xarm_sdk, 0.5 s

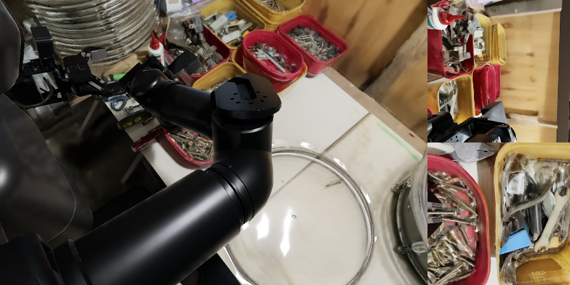R 334 87 81, 27 -19 -94, 1 -98 20, 11. L 261 231 222, 96 -12 -24, -12 -99 1, 107. Camera 167 -280 761, 26 34 -90, 80 -60 0
right.set_servo_cartesian([333.9, 87.0, 80.6, 168.1, -15.4, 4.0])
right.set_gripper_position(91)
left.set_servo_cartesian([260.6, 230.9, 221.5, 177.1, -76.3, -3.9])
left.set_gripper_position(850)

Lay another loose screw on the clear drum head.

right.set_servo_cartesian([337.2, 83.3, 61.6, 168.1, -15.3, 3.9])
right.set_gripper_position(85)
left.set_gripper_position(845)
